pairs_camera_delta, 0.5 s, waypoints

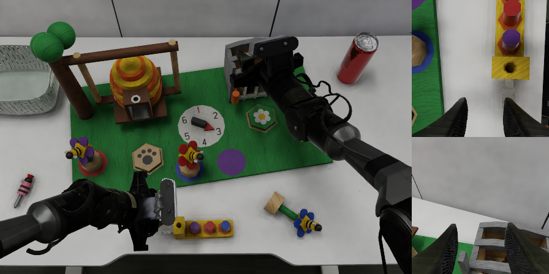R 89 -173 808, -37 -65 66, 93 -33 19, 40. L -96 153 811, 33 25 91, 5 96 -28, 29. Camera 889, 0 -41 -91

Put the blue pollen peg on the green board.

R: position x=+8 y=+5 z=+8 rotation rx=-1.6 ry=+1.2 rz=+0.1 | L: position x=+98 y=-34 z=-28 rotation rx=+13.1 ry=+16.6 rz=-7.9 grip=+1
